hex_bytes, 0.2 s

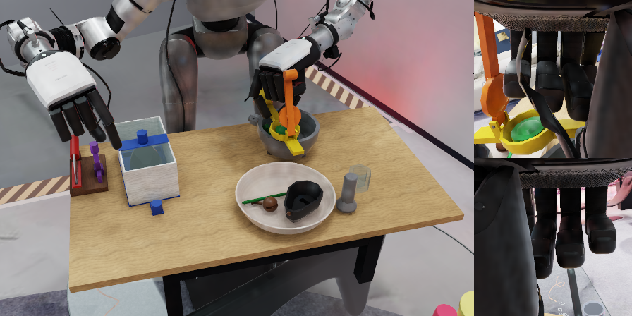R -219 514 707, 41 91 -4, 55 -29 -78, 44, tips 6 84 207, -10 178 199, -14 78 131, -32 79 122, -51 87 115. L 80 597 909, -18 98 2, 91 16 38, 15, tips -57 -100 196, -69 -159 185, -50 -79 119, -66 -78 108, -83 -83 96. Camera 874, 0 62 79, 100 0 0

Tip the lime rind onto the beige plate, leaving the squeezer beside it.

8008008008008008007DB80080080080080080080080080080080080080080080072970A8077A68238BBFFF800800800800800800800800800800800800800800800
